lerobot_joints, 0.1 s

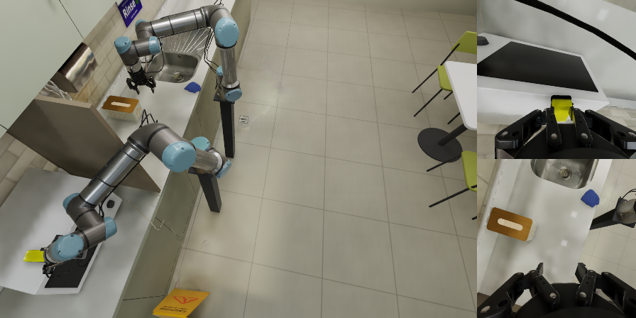R joints 121 -87 89 -92 -90 -78, 373 73 309, -1 -1 -100, -95 -32 1, 79. L joints 150 -63 79 -140 -121 37, 399 975 308, 69 16 -71, -22 98 0, 33. Camera -353 928 1293, 10 -47 -87, -98 -21 0
{"right_j1.pos": 121.0, "right_j2.pos": -87.0, "right_j3.pos": 89.3, "right_j4.pos": -92.2, "right_j5.pos": -90.1, "right_j6.pos": -77.9, "right_grip.pos": 90, "left_j1.pos": 149.6, "left_j2.pos": -62.9, "left_j3.pos": 78.9, "left_j4.pos": -140.0, "left_j5.pos": -121.0, "left_j6.pos": 37.3, "left_grip.pos": 38}

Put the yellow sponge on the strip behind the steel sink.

{"right_j1.pos": 121.0, "right_j2.pos": -87.0, "right_j3.pos": 89.3, "right_j4.pos": -92.2, "right_j5.pos": -90.1, "right_j6.pos": -77.9, "right_grip.pos": 90, "left_j1.pos": 149.6, "left_j2.pos": -63.6, "left_j3.pos": 77.3, "left_j4.pos": -137.9, "left_j5.pos": -121.0, "left_j6.pos": 37.3, "left_grip.pos": 0}
